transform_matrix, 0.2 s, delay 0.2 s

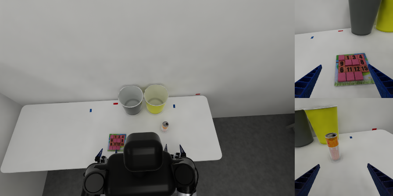R 187 -243 132, 98 -7 -19, -8 -99 -7, 103. L 186 247 126, 96 -9 -28, -11 -99 -6, 103. Camera -32 -39 1346, 47 -2 -88, -6 -100 -1
right matrix: 0.188 -0.082 0.979 0.187 -0.083 -0.994 -0.068 -0.243 0.979 -0.069 -0.194 0.132; gripper: 0.103
left matrix: 0.271 -0.114 0.956 0.186 -0.086 -0.992 -0.094 0.247 0.959 -0.056 -0.278 0.126; gripper: 0.103

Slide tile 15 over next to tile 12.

left matrix: 0.383 -0.143 0.913 0.190 -0.110 -0.988 -0.109 0.239 0.917 -0.059 -0.394 0.123; gripper: 0.048
